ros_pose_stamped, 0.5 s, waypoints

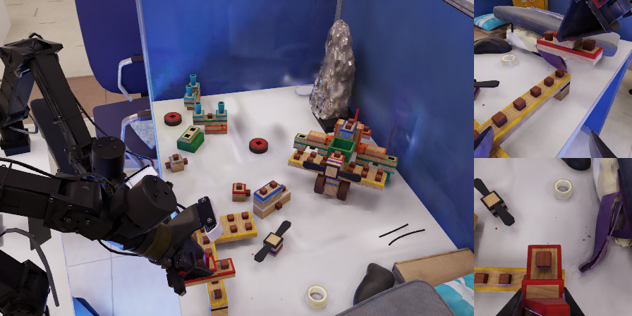R 300 -368 133, 68 -11 -72, -15 -99 0, 31. L 268 -231 94, 44 -88 -20, -89 -45 0, 76. Camera 161 -819 740, 31 71 -63, 92 -40 0
right_pose: {position: {x: 0.3000, y: -0.3676, z: 0.1328}, orientation: {x: 0.925, y: -0.072, z: 0.373, w: 0.029}}
right_gripper: {position: 0.0312}
left_pose: {position: {x: 0.2675, y: -0.2305, z: 0.0939}, orientation: {x: 0.660, y: -0.405, z: 0.538, w: 0.333}}
left_gripper: {position: 0.0765}

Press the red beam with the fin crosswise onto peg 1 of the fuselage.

right_pose: {position: {x: 0.3013, y: -0.3750, z: 0.1345}, orientation: {x: 0.920, y: -0.083, z: 0.380, w: 0.037}}
right_gripper: {position: 0.0000}
left_pose: {position: {x: 0.2640, y: -0.2389, z: 0.0959}, orientation: {x: 0.644, y: -0.416, z: 0.541, w: 0.345}}
left_gripper: {position: 0.0773}
